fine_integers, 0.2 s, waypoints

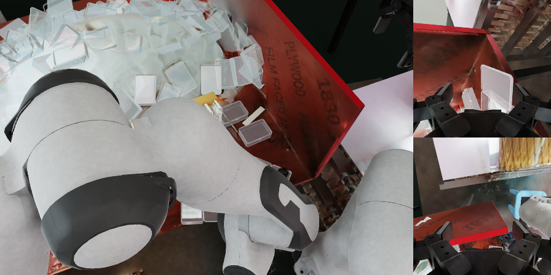R 286 -415 430, -1 1 -100, -100 -1 1, 85. L 204 -234 57, 68 -54 -49, -39 30 -87, 85. Camera -111 29 900, 50 -11 -86, -22 -98 0
28631,-41525,43020,22252,-22129,-199,8491,20406,-23445,5662,-10535,21495,-12635,8497

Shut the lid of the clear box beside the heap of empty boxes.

28631,-41538,43016,22250,-22116,-176,8491,20583,-23521,6075,-10555,21721,-12261,8472
